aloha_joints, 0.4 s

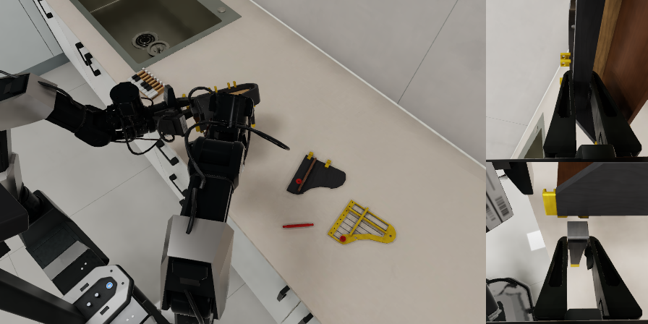R joints 31 116 -114 48 18 -22, 374 -60 146, 35 61 -72, 86 -51 -1, 14. L joints -38 116 -62 -53 15 62, 450 30 145, 90 -43 -6, -26 -43 -87, 14. Camera 96 -385 750, 40 33 -85, 63 -77 -1
[-0.669, 2.024, -1.081, -0.921, 0.258, 1.075, 0.14, 0.536, 2.024, -1.988, 0.844, 0.319, -0.382, 0.14]

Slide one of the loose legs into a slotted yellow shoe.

[-0.669, 2.024, -1.081, -0.921, 0.258, 1.075, 0.00, 0.546, 2.032, -2.004, 0.849, 0.317, -0.373, 0.00]
